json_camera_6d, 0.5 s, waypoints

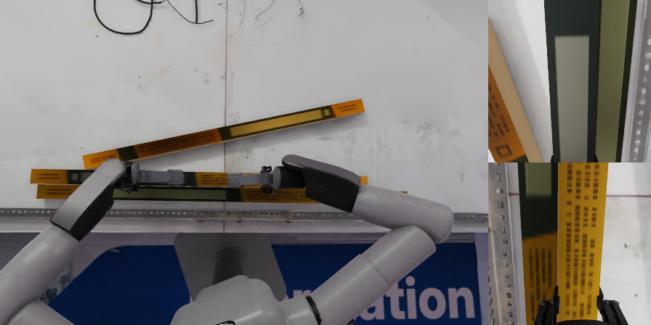R 64 60 1017, -19 9 98, 1 -100 9, 43. L -354 52 994, -18 9 98, -2 100 -9, 43. Camera 1085, 6 -12 -99
{"right": {"position": [0.064, 0.060, 1.017], "rotation": [-0.982, -0.031, -0.184, 0.014, -0.996, 0.092], "gripper": 0.043}, "left": {"position": [-0.354, 0.052, 0.994], "rotation": [0.984, 0.032, 0.177, -0.015, 0.996, -0.093], "gripper": 0.043}}

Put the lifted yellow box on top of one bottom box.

{"right": {"position": [0.063, 0.061, 1.025], "rotation": [-0.983, -0.030, -0.184, 0.013, -0.996, 0.091], "gripper": 0.037}, "left": {"position": [-0.354, 0.053, 1.001], "rotation": [0.983, 0.035, 0.178, -0.018, 0.995, -0.094], "gripper": 0.036}}
